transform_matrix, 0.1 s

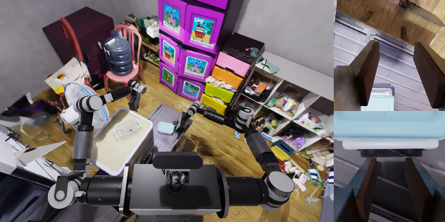R 554 -49 47, 6 31 -95, 98 -19 0, 22. L 654 263 182, 1 0 -100, 98 -19 1, 27. Camera -146 41 1333, 56 -1 -83, 0 -100 1
right matrix: 0.181 0.981 0.062 0.554 0.932 -0.192 0.308 -0.049 0.314 0.002 -0.949 0.047; gripper: 0.022
left matrix: 0.187 0.982 0.005 0.654 0.982 -0.187 -0.004 0.263 -0.002 0.006 -1.000 0.182; gripper: 0.027

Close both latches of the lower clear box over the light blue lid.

right matrix: 0.181 0.981 0.062 0.554 0.932 -0.191 0.308 -0.053 0.315 0.002 -0.949 0.057
left matrix: 0.187 0.982 0.006 0.654 0.982 -0.187 -0.004 0.263 -0.002 0.007 -1.000 0.182; gripper: 0.028
